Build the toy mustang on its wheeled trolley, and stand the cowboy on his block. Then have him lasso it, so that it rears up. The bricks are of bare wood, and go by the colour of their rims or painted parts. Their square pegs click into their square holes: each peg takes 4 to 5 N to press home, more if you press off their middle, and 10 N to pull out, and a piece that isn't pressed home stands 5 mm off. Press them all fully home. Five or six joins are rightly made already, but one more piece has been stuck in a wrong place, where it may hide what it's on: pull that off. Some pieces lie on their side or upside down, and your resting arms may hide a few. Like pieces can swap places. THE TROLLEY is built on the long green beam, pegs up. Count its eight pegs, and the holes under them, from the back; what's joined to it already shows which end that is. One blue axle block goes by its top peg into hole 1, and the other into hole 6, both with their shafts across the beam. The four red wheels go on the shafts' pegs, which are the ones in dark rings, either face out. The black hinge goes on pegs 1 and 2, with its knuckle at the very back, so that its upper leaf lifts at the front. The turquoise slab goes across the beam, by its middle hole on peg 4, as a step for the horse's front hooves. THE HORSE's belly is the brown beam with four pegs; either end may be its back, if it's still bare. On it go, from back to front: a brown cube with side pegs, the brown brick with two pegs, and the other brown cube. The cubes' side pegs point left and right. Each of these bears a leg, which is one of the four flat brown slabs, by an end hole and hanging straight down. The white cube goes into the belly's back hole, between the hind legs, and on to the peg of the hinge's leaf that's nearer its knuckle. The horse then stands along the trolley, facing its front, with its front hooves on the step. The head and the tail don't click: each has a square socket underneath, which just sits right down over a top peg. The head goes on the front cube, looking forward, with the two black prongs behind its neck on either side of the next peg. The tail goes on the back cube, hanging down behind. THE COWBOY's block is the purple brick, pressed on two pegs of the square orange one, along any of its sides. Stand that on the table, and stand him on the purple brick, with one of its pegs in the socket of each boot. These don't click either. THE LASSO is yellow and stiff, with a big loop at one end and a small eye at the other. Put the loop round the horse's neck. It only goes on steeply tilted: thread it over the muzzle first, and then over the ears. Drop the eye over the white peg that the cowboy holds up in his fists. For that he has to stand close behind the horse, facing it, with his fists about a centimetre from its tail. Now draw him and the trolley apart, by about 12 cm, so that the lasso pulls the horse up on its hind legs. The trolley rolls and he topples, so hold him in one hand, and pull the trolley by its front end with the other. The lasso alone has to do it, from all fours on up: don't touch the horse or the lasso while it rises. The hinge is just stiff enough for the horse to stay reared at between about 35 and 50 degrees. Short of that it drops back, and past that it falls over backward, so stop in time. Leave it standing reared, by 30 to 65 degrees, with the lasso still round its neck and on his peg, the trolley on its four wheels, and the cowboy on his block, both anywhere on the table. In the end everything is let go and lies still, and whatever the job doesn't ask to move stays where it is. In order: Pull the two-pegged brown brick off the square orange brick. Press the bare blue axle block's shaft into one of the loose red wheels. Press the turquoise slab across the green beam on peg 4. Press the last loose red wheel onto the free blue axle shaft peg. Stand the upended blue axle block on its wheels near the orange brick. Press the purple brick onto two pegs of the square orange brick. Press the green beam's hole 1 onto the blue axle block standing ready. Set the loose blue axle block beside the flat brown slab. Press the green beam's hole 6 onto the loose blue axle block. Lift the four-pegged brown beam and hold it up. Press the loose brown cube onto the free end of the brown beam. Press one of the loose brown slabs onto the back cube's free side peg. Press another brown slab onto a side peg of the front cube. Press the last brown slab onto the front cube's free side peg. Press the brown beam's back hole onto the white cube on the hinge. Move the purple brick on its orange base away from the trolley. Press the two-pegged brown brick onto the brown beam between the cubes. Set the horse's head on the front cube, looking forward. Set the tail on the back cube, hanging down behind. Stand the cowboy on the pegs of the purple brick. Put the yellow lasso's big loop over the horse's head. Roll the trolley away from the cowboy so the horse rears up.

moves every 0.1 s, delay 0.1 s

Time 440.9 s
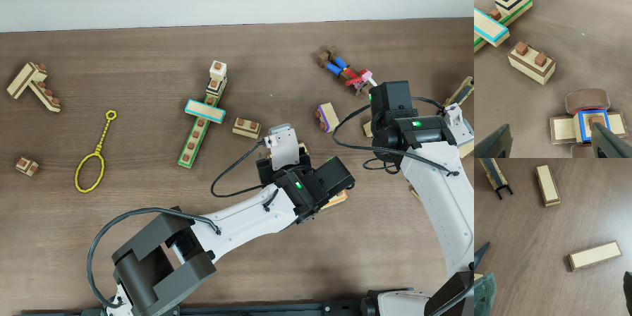C570 R591683321565573520532498405085 L517700329481562576596494528053

R469511525504503499500 L459483507495513503500
R478508518503503499500 L469481507497510502500
R478508519504503499500 L472481506497511502500
R475508521504503498500 L469484506496513501500
R468512526503502498500 L460485507495514502500
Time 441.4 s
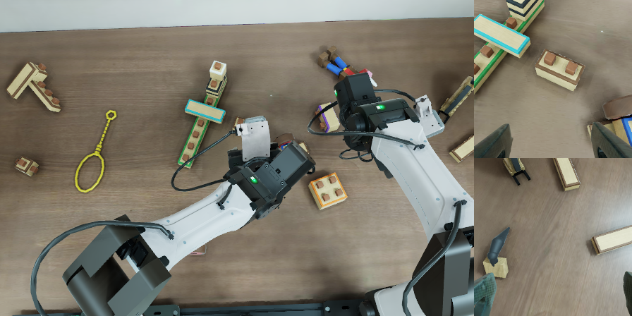C570 R581688329565573521531499405085 L503699330488568572599499517053

R477510518502503499500 L471483507497511501500
R478509519503503499500 L475484505497513501500
R474509521504503499500 L471486505496514501500
R467514525503502499500 L462486506495514501500
R476512517 L474484506498512500500
